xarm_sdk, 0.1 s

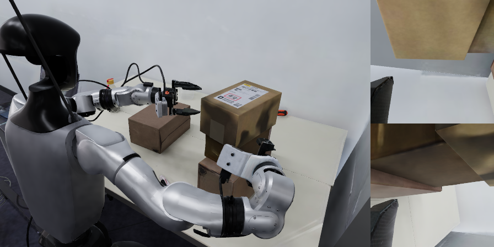R 223 -375 224, 82 47 -32, 42 -13 90, 65. L 333 -159 260, 31 -95 -2, -4 0 -100, 66. Camera -273 -499 595, 73 46 -51, 53 -85 1
right.set_servo_cartesian([222.8, -374.9, 223.8, 109.5, -17.4, 113.5])
right.set_gripper_position(677)
left.set_servo_cartesian([333.0, -158.5, 259.8, -91.0, -2.3, -161.8])
left.set_gripper_position(686)

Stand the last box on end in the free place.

right.set_servo_cartesian([207.7, -368.6, 213.3, 109.5, -19.2, 114.0])
right.set_gripper_position(682)
left.set_servo_cartesian([340.6, -138.8, 265.2, -90.4, -3.1, -160.7])
left.set_gripper_position(683)
